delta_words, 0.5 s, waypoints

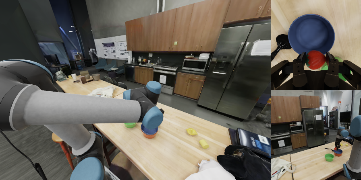R 54 469 465, -11 98 19, -88 -1 -47, 44. Camera 576, -2 44 90, 100 5 0

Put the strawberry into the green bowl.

R left 116 up 2 away 68 tipnear 10 ccw 11 tipright 7 close 40
